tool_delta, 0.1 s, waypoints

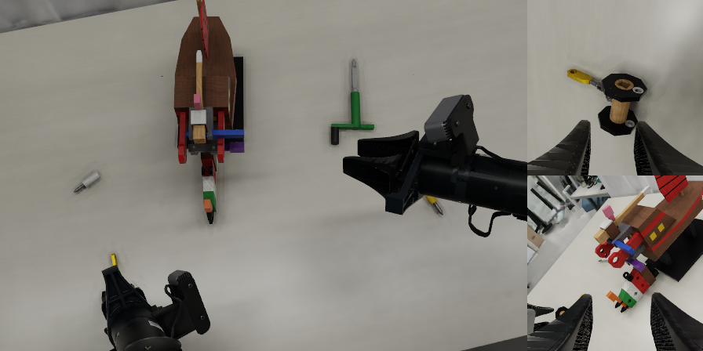R 119 658 255, -86 38 34, 51 52 69, 39. L -191 829 95, -36 84 40, 31 52 -80, 30. Camera 904, 0 94 33, 100 0 0

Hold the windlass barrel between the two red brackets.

R499500500499500501501 L493507516500498510501
